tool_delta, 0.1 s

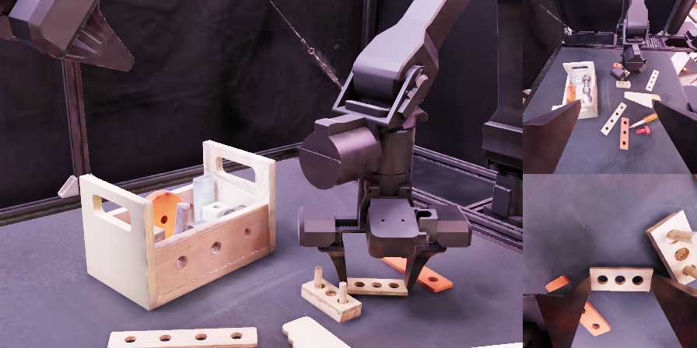R 136 377 667, 1 100 1, -100 1 2, 64. L -138 86 531, 60 62 51, 64 1 -77, 86. Camera 389, 0 34 94, 100 0 0

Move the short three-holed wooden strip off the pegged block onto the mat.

R500500500500500500513 L500500500500500500500
